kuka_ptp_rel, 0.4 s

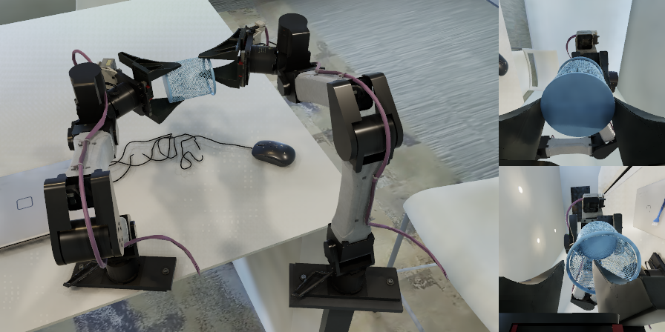R joints 22 94 64 33 -64 97, 304 75 327, 6 100 3, -7 3 -100, 40. L joints 14 50 30 19 53 -90, 280 138 295, 77 -63 -1, 2 1 100, 80. Camera -581 -61 938, 70 4 -71, 5 -100 0

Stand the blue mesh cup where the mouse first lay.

R: PTP_REL {A1 0.13, A2 0.14, A3 -0.05, A4 0.26, A5 0.06, A6 0.41}
R: GRIP(39.6)
L: GRIP(39.9)
